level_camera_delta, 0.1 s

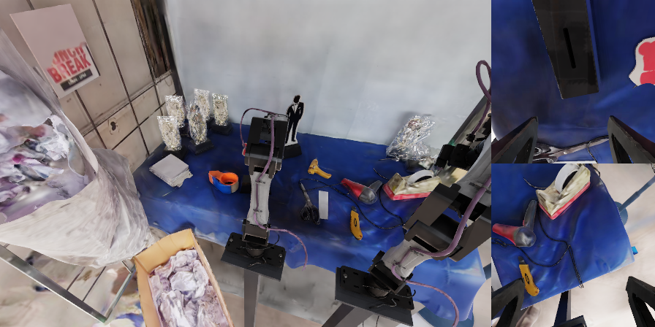R 599 432 445, 31 87 39, 80 -2 -61, 90. L 103 649 678, -5 100 1, 27 0 96, 60. Camera 765, 0 66 75, 100 0 0

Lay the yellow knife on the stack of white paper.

R512498489499507501500 L528491476501519505499
